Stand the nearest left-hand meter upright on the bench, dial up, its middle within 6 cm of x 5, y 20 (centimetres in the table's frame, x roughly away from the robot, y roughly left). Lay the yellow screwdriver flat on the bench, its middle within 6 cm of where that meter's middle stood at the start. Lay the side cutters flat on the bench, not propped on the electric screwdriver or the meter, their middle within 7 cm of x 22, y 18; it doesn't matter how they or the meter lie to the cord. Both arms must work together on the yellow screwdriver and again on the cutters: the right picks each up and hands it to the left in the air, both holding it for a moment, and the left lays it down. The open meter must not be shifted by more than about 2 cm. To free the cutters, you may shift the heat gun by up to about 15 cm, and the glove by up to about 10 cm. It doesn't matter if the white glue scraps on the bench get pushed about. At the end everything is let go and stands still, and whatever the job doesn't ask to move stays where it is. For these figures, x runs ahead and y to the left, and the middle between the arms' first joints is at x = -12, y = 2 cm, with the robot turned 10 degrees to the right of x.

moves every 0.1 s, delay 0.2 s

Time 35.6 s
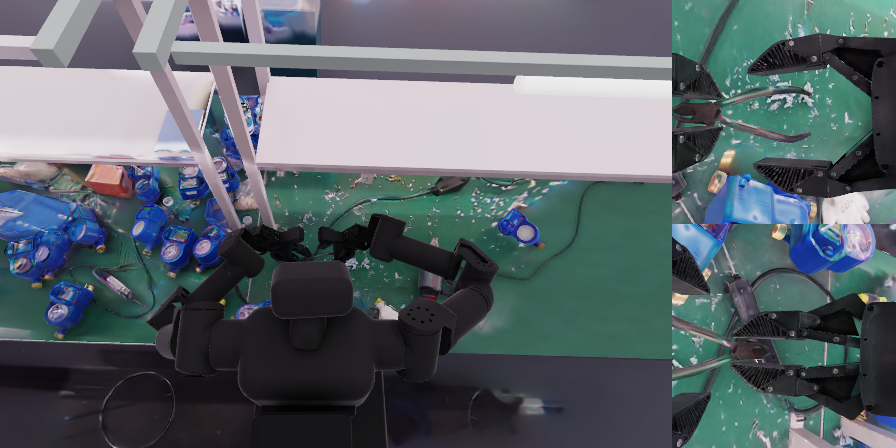C563 R490807372443582496493500600086e595733328 L482808372561579501501500400026e396761302

hold
R505493500 L491501497
R511486501 L483504495
R519476505 L474507495500501500490
R523471506 L472507493
R518477506 L477506495
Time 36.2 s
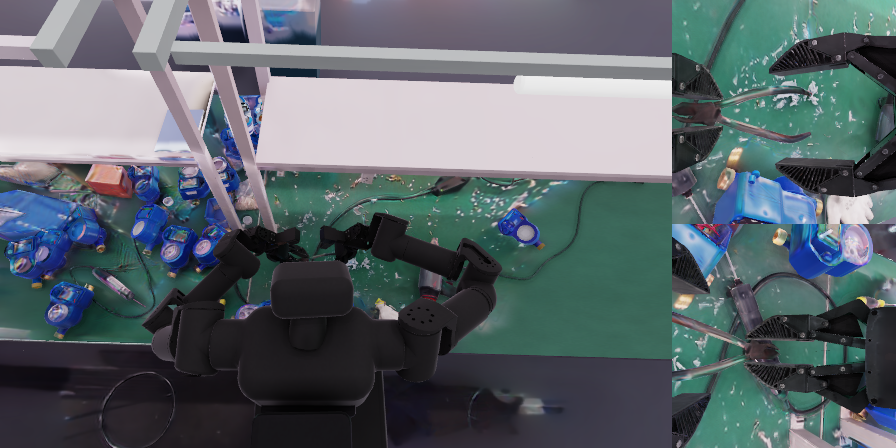C563 R493802371443582495492501600086e597730327 L477809370562579500500500400026e393759299

R520481505 L477507494
R524481503 L472508493
R530482506 L465510493499500501490
R531485506 L466509492
R533489506 L466509492499501501490
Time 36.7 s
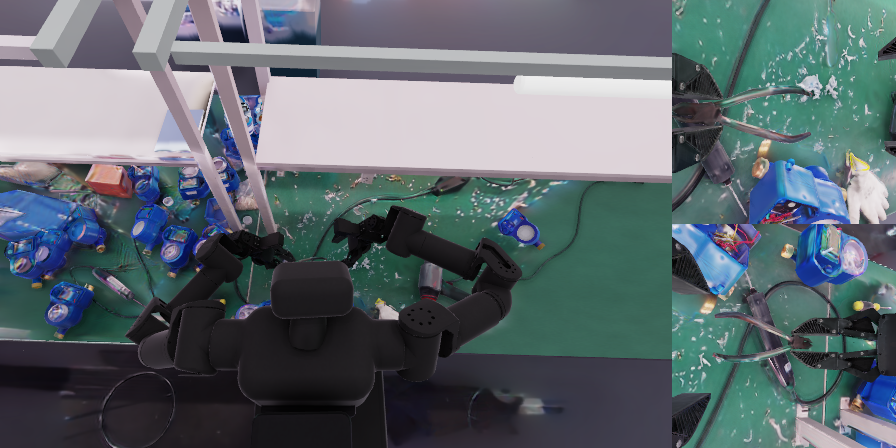C563 R504792373443582495492501600086e605723322 L464812368562579500499500400026e385755292

R533490506e516491480 L466510491
R529493506e513493483 L466510492
R524496504 L466510491500501500490
R515498502 L465509492
R507499502 L465509492
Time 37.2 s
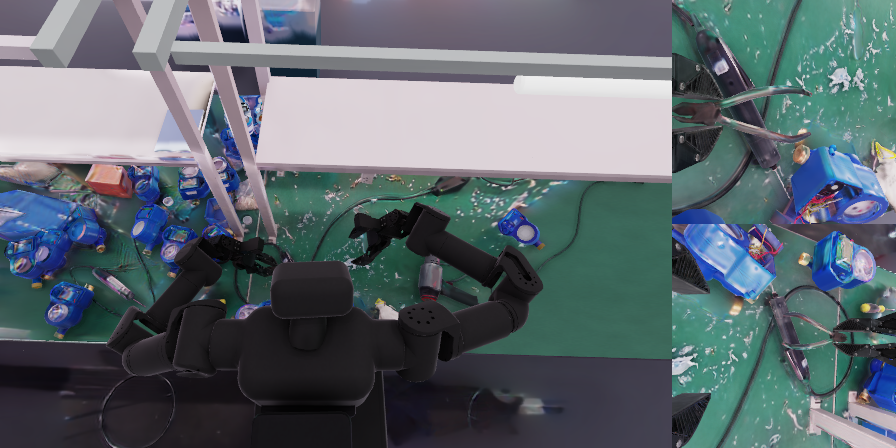C563 R518788374442582495492500600086e611718315 L448816364562579498497500400026e379749287

L467512492
L468516492
L472521493499500500490
L476523495
L486517497
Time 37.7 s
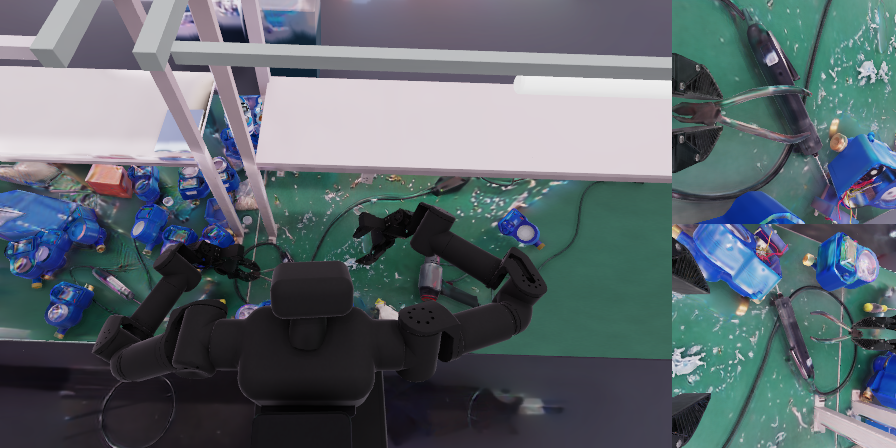C563 R519787374443582496493500600086e612717313 L432822362562579498496500400026e375746283

L493515499
L495515500
L494516499
L496513500
L498508501
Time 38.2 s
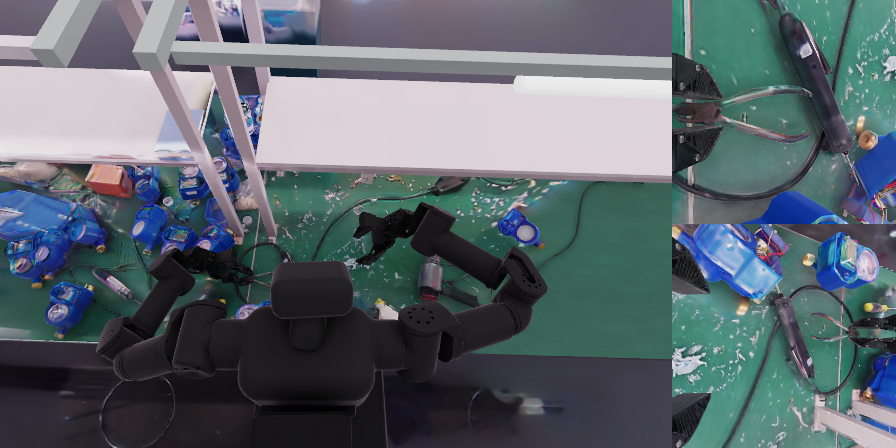C563 R519787374443582496493500600086e612717313 L427831361561579497496499400026e377747284

L499506501
L498506500
L498507500
L499507500
L499506501
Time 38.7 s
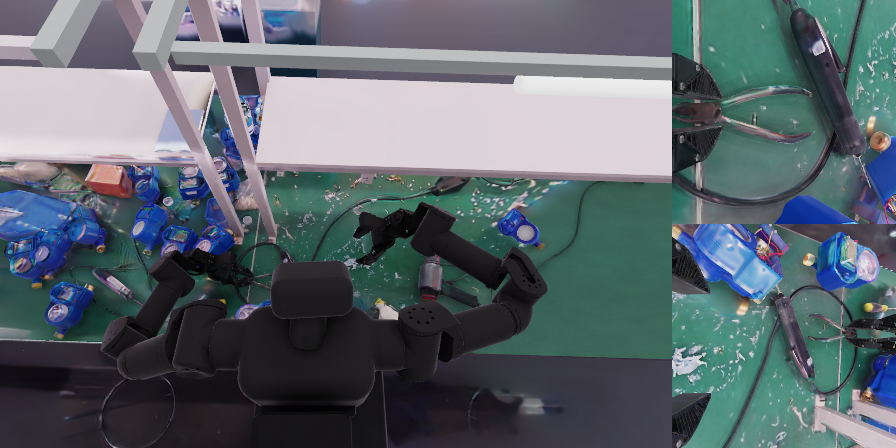C563 R519787374443582496493500600086e612717313 L426835361561579497496499400026e378749285

L499506500
L499504500
L500502500
hold
hold
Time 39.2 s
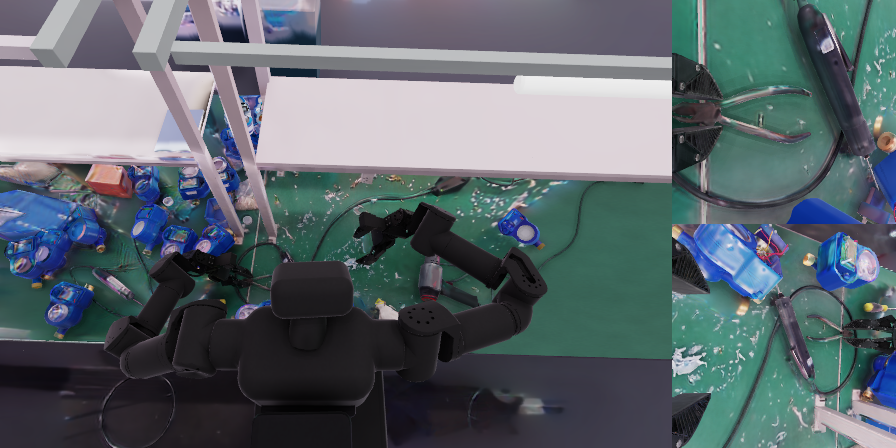C563 R519787374443582496493500600086e612717313 L426837361561579497496499400026e379750286

hold
L500501500500501500530
L500500500500501500530
L500500500500500500526
L500501499500500501511
hold
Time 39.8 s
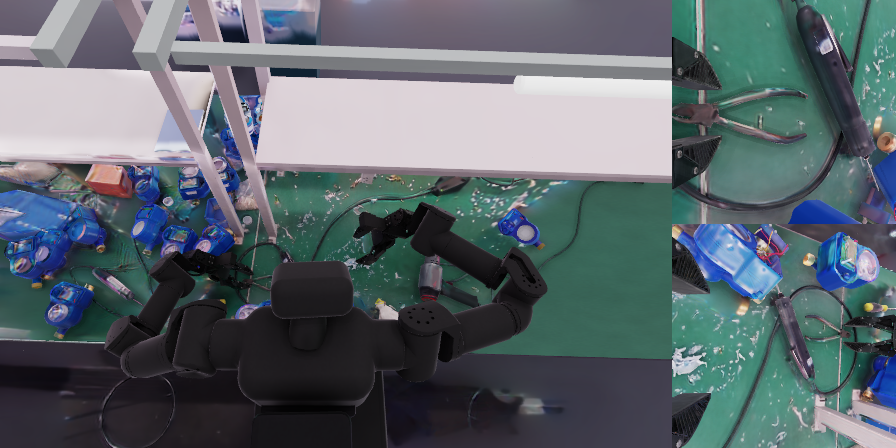C563 R520787374443582496493500600086e612717313 L426837361562579497496500400052e379750286

hold
hold
hold
L496493499
L493485500
L488472501
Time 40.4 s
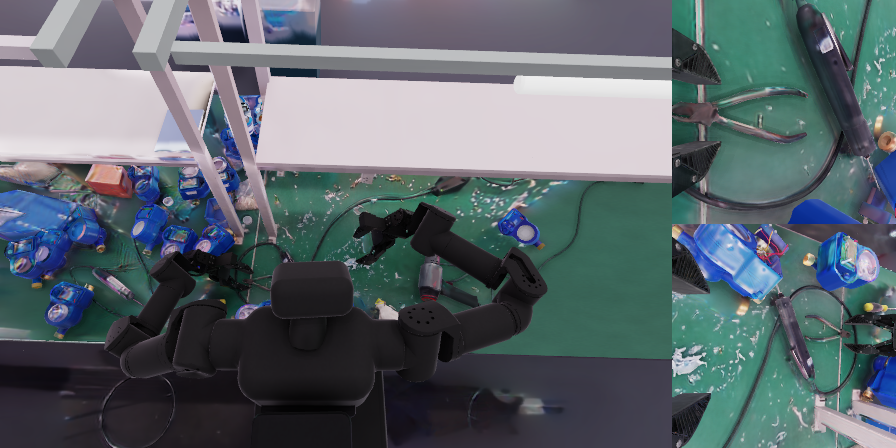C563 R520787374443582496493500600086e612717313 L425835361561579497496500400054e377748285

L485464500
L483461500
L485462499
L489470500
L492479500
